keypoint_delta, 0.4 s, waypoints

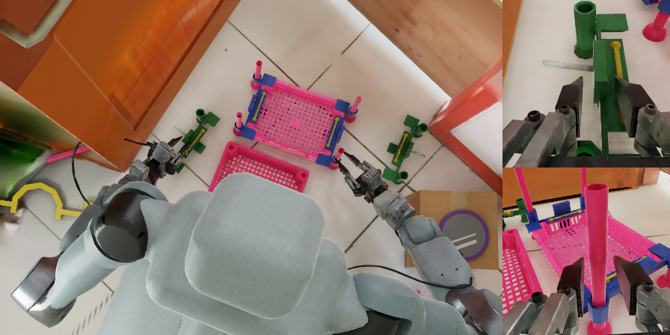R 241 1656 292, -60 33 73, 77 -1 64, 28. L -190 1733 349, 51 57 65, 80 -4 -59, 28. Camera 1792, 0 99 16, 100 0 0

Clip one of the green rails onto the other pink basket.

R500499500495499497502499503 L504503504477502515522500482
